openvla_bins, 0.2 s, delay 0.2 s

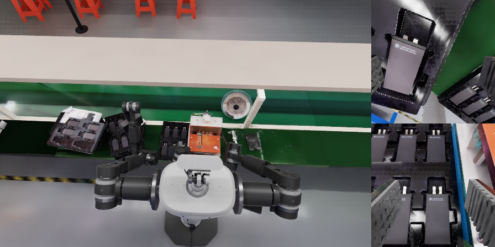R -34 159 1429, 7 -27 96, 100 7 -5, 50. L -362 45 1422, 1 51 86, 77 -55 32, 80. Camera 1445, -1 -50 -87

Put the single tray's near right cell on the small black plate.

128 133 131 129 128 128 159 128 128 128 128 128 128 255
